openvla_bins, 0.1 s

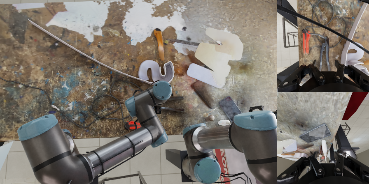R 532 149 1217, -77 14 62, 5 99 -16, 70. L 93 51 1238, 0 19 98, 0 -98 19, 74. Camera 1333, 0 -19 -98

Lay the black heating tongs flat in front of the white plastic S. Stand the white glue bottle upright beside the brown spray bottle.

128 128 128 128 128 128 202 128 128 128 128 128 128 216
